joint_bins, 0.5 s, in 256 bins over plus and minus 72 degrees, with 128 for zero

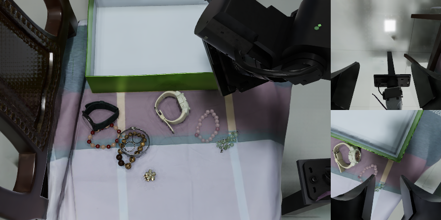R joints 64 76 57 -46 23 38, 167 -167 121, 52 16 -84, 34 -94 3, 40. L joints 10 86 110 -87 6 9, 277 440 300, 45 -2 -89, 0 -100 2, 87. Camera -115 -40 698, 36 -2 -93, -5 -100 0

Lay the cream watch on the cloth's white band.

141 149 127 148 134 135 117 128 128 128 128 128 128 255
